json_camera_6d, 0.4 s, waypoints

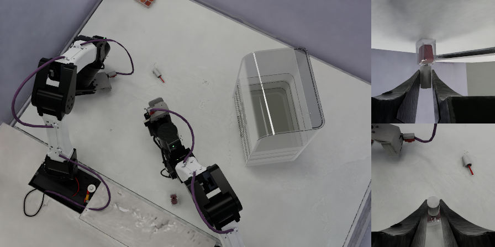R -112 -43 1469, -44 -76 47, 89 -43 14, 15. L -406 -93 1516, -51 49 71, 36 87 -34, 16. Camera 1449, 0 -33 -94
{"right": {"position": [-0.112, -0.043, 1.469], "rotation": [-0.091, -0.483, -0.871, 0.893, -0.427, 0.144], "gripper": 0.015}, "left": {"position": [-0.406, -0.093, 1.516], "rotation": [0.780, -0.076, 0.621, 0.356, 0.870, -0.340], "gripper": 0.016}}

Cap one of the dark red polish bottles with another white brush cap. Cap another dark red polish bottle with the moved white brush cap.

{"right": {"position": [-0.112, -0.040, 1.477], "rotation": [-0.072, -0.455, -0.887, 0.890, -0.431, 0.149], "gripper": 0.000}, "left": {"position": [-0.406, -0.093, 1.516], "rotation": [0.780, -0.076, 0.621, 0.356, 0.870, -0.340], "gripper": 0.000}}
